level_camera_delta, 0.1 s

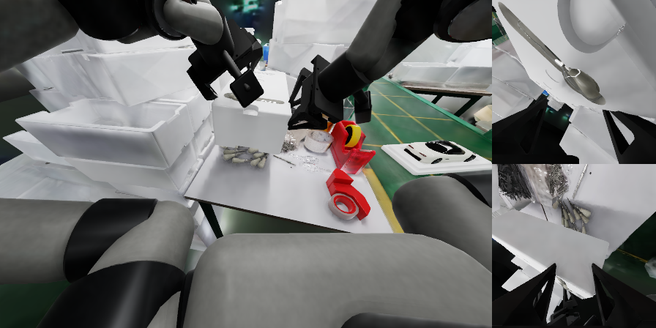R 101 142 293, -40 76 51, -17 48 -86, 58. L -31 98 364, 18 72 67, -81 50 -31, 90. Base. Camera 392, -1 71 70, 100 1 0

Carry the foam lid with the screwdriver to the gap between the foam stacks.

R497497500501499501501 L508504496500503500499 B504491506
